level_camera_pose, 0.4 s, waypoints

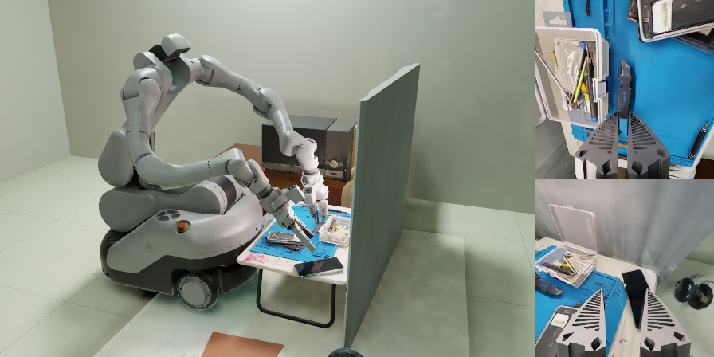R 153 787 1504, 65 76 -3, -2 -2 -100, 90. L 220 844 1800, 22 96 17, -93 15 34, 18. Camera 867, 0 34 94, 100 0 0
R538697626565576497498498400090 L555711700522596517407515534018

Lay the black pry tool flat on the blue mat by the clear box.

R538697626565576497498498400091 L556712700523596517407516534032
